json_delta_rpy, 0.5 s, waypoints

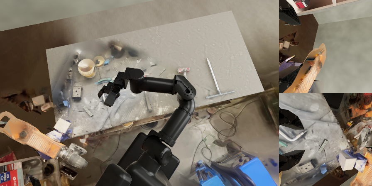R 424 -283 154, 27 45 -85, 90 19 38, 58. L 479 345 218, 94 -23 -26, -25 -97 -4, 103. Camera 111 -228 1279, 14 -19 -97, -80 -60 0

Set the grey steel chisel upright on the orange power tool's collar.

{"right": {"position": {"x": 16.0, "y": 60.5, "z": -27.5}, "rotation": {"roll": -15.7, "pitch": 2.6, "yaw": 27.0}, "grip": 0.50}}
